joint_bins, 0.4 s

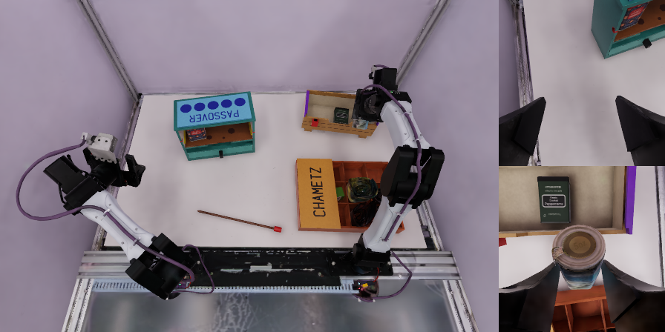R joints -6 112 99 -39 3 4, 489 -359 163, 61 -11 -79, -18 -98 0, 54. L joints 52 58 56 -44 54 41, 246 419 242, 89 -18 -43, -20 -98 1, 90. Camera -159 29 954, 49 3 -87, 1 -100 -2

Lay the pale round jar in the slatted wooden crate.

122 165 181 109 126 123 37 128 128 128 128 128 128 254
